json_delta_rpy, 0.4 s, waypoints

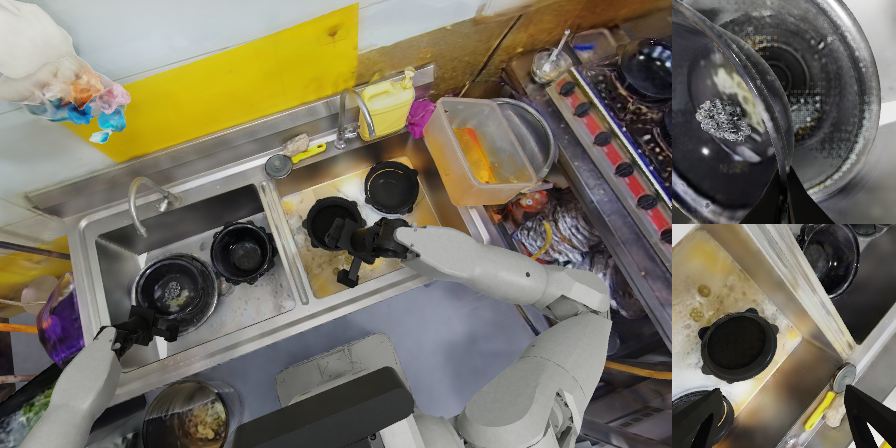R 422 -132 434, 33 38 -86, 56 66 50, 79. L 467 439 187, 32 -11 -94, -78 53 -33, 4. Camera 213 -40 1312, 28 -10 -95, -35 -94 0

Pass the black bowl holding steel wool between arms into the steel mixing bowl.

{"right": {"position": {"x": -0.7, "y": 0.1, "z": -0.2}, "rotation": {"roll": 0.0, "pitch": -0.1, "yaw": 0.0}, "grip": 0.89}, "left": {"position": {"x": -0.4, "y": 2.3, "z": -51.0}, "rotation": {"roll": 0.4, "pitch": -0.1, "yaw": 0.0}, "grip": 0.00}}
